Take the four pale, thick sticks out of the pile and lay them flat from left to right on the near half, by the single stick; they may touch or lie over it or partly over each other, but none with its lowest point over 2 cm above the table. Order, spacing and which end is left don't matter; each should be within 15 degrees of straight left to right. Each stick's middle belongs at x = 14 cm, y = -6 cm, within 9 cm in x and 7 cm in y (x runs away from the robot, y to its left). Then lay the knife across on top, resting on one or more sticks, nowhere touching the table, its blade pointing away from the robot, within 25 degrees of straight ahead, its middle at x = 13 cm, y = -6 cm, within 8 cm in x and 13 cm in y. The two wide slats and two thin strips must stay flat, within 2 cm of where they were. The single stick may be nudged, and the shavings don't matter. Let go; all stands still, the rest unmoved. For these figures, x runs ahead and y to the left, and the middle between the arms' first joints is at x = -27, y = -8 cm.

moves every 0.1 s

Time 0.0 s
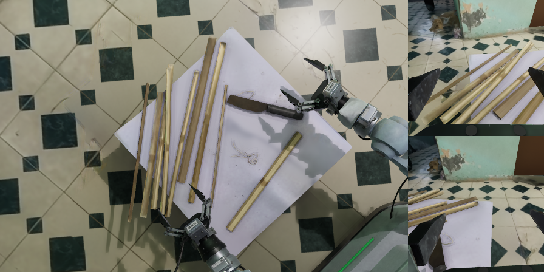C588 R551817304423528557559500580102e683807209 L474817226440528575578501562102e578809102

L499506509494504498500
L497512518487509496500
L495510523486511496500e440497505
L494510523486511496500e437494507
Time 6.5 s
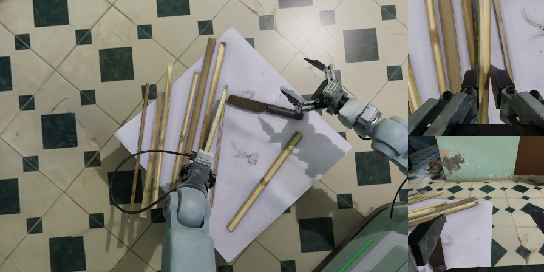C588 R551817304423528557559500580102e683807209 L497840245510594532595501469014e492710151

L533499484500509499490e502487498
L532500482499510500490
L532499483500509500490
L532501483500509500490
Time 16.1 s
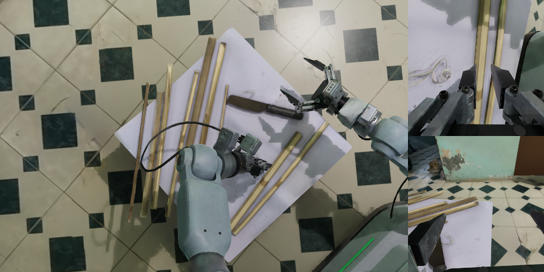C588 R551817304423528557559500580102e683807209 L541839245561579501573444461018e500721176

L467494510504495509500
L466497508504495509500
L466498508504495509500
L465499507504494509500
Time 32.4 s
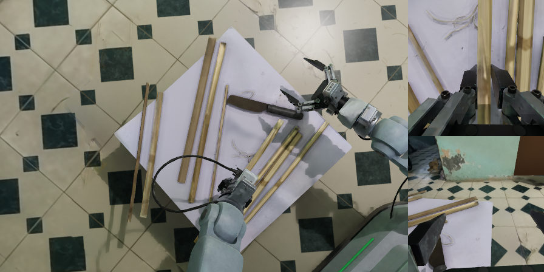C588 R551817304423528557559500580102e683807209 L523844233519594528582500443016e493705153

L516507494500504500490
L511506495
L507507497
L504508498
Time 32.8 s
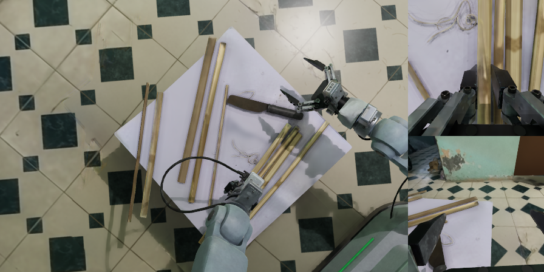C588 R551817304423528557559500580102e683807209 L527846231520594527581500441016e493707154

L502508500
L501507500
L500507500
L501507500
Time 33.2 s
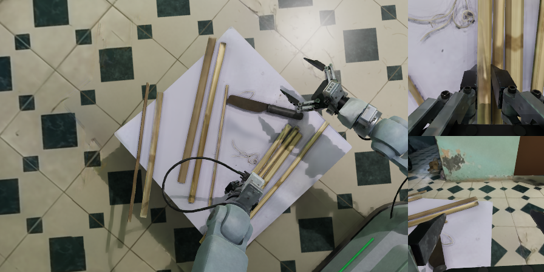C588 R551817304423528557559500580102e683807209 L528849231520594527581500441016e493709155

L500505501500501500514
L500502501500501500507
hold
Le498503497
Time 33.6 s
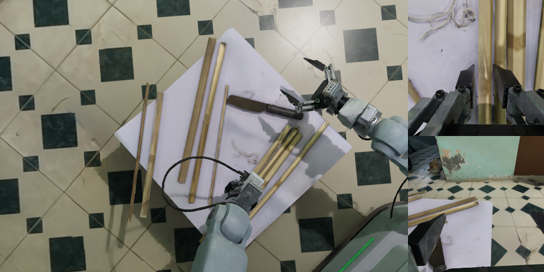C588 R551817304423528557559500580102e683807209 L527850231520594527581500441023e493709155

Le498503497
hold
hold
hold
L498484504501499500500
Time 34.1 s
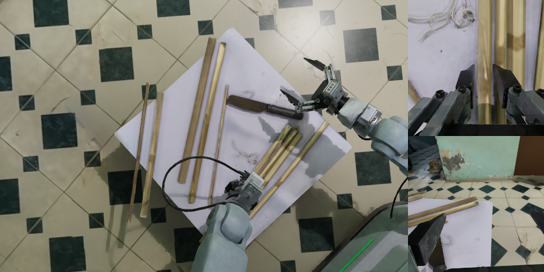C588 R551817304423528557559500580102e683807209 L527850231520594527581500441022e493709155

L495468508500498500500
L488470520501495500500
L483481529501493500500
L480489529500492500500
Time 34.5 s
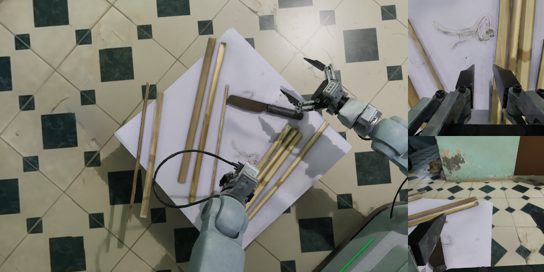C588 R551817304423528557559500580102e683807209 L523840239518594528585499448022e493705154

L480492532501492501507
L479497531500491501507
L480499531500491500505
L479499532501491500500
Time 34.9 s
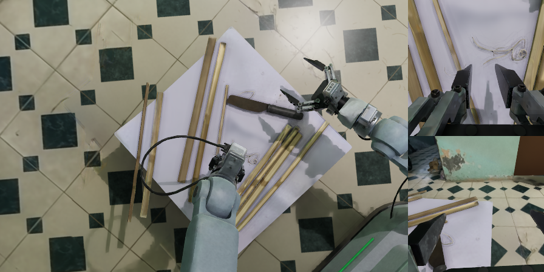C588 R551817304423528557559500580102e683807209 L515838251515594531591499459029e495708160

L478500532500491501500
L478500532500491501500
L479501533501491501500
L479502529501492500500e509505523
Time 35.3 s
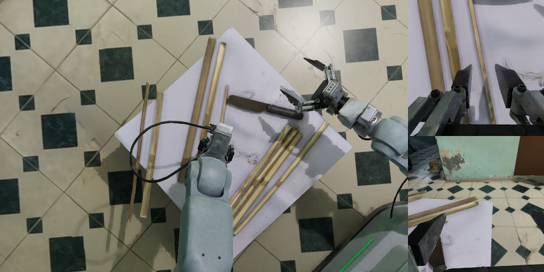C588 R551817304423528557559500580102e683807209 L507839264511594532596499470029e497711167

L483503524500493500500e510503522
L482502519500494502500
L490502510500497501500
L495505507500498500500
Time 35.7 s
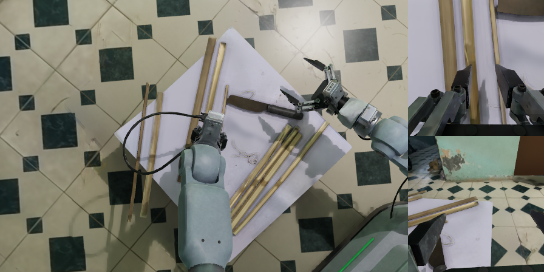C588 R551817304423528557559500580102e683807209 L502839270508594533597500477029e500713173

L495507507499497500500
L495508507e506504511
L495506507500498500500e505502510
L494506504
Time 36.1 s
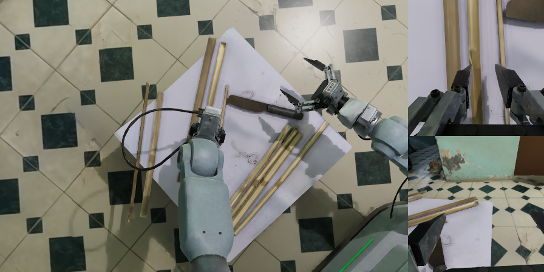C588 R551817304423528557559500580102e683807209 L500842273507594533598500480029e501715177

L495506503
L497506504500498500500
L496505505
L498503503
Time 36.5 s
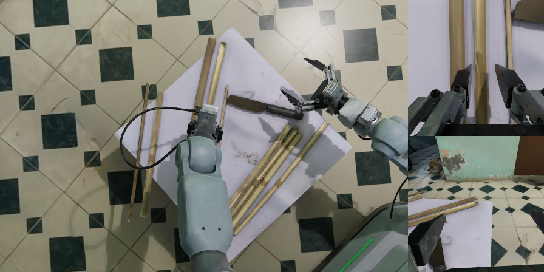C588 R551817304423528557559500580102e683807209 L499844275506594533598500482029e502717178

hold
hold
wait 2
L499510500
L498519500
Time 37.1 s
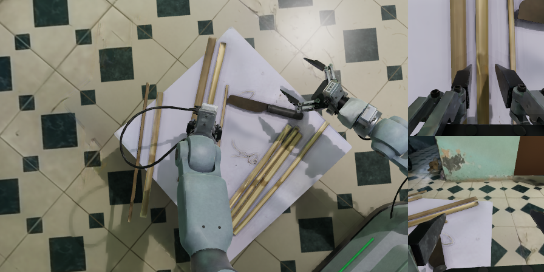C588 R551817304423528557559500580102e683807209 L499846275506594533598500482029e502718179

L499520499
L499515499
L498507500500500500472
L499503500500500500472
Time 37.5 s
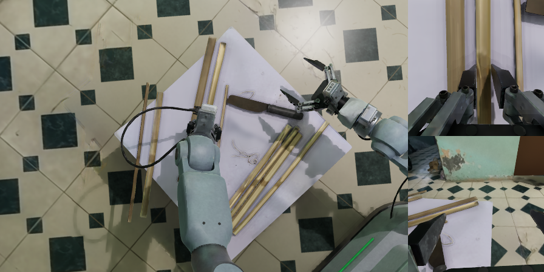C588 R551817304423528557559500580102e683807209 L498850275507594533598500482017e503722180

L499503498500500500483
L500502498500500501485
L500502498500500501485
L500503497499500500485
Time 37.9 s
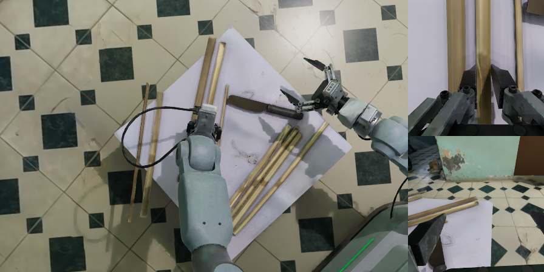C588 R551817304423528557559500580102e683807209 L498850276506594534598500482017e503722180

L500503497
L500502498
L500498498
L500495498
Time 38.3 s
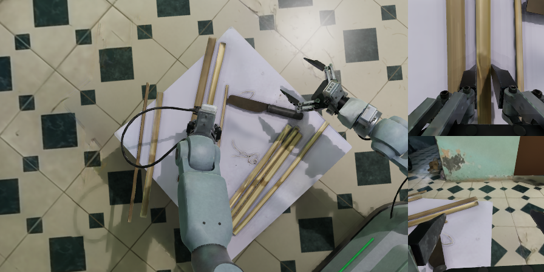C588 R551817304423528557559500580102e683807209 L498850275506594533598500482017e502721180

L500476499
L499458501
L498467505
L501486504
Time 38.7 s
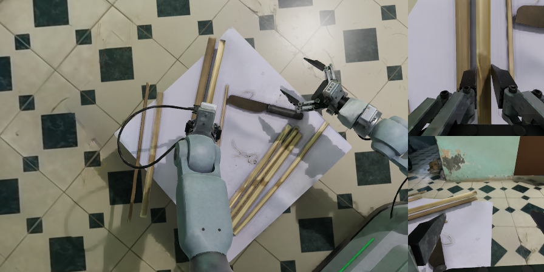C588 R551817304423528557559500580102e683807209 L498840275506594533598500482017e502714178

L502499500
L500498501
L499498502
L499497502
L499498502
L499498501
L500498501
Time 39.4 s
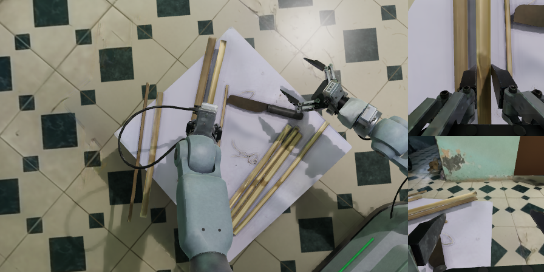C588 R551817304423528557559500580102e683807209 L498840275506594533598500482017e502714178

hold
hold
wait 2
L504500497
L507500495500502500490
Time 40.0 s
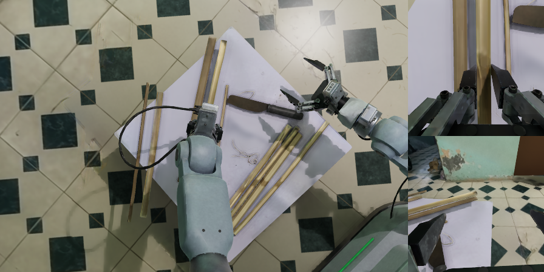C588 R551817304423528557559500580102e683807209 L499840275506594533598500482017e502714177

L518500487500505500490
L526500481500506500490
L528502479500506499490
L528502479500506499490
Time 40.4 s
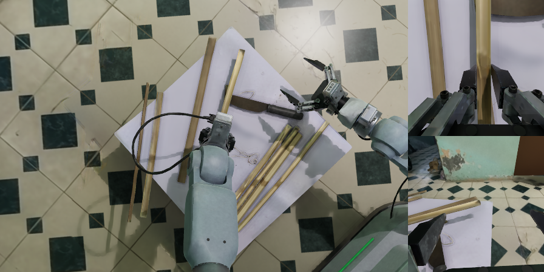C588 R551817304423528557559500580102e683807209 L509840268509594533597500474017e500710173

L529501478500506500490
L530501478500507500490
L531501478499507500490
L530501477499507500490
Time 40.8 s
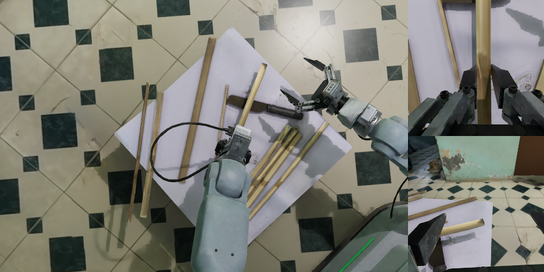C588 R551817304423528557559500580102e683807209 L520840260511594532594500466017e499707170

L530501478500507500490
L529501477500507500490
L531501476500507500490
L530501477500506499490
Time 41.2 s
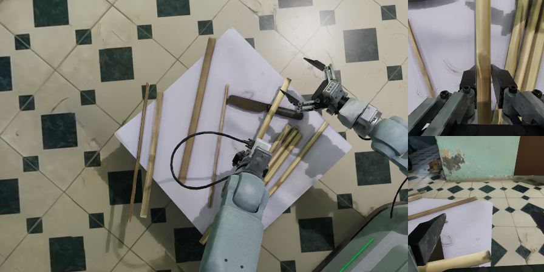C588 R551817304423528557559500580102e683807209 L532840252514594531590501457017e499704168

L530501477499507499490
L530501477499507500490
L529501479500506500490
L531503477500507500490
